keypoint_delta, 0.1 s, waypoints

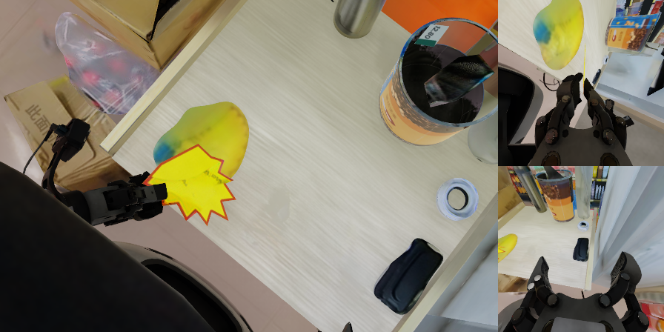R 185 880 -95, 49 26 83, 86 -2 -51, 121. L -125 924 108, 78 56 28, 53 -83 17, 2. Camera 1023, 0 99 15, 100 0 0

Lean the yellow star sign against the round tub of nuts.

L521498519509497475513490484
